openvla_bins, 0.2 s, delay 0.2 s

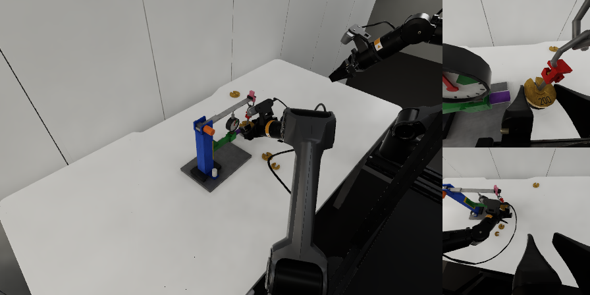R 347 -220 812, -56 31 77, 60 -49 64, 36. L 98 -77 972, -54 -13 83, 78 -44 44, 58. Camera 686, 0 -72 -69

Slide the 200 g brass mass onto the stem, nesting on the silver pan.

128 128 128 128 128 128 93 129 131 129 127 128 127 44
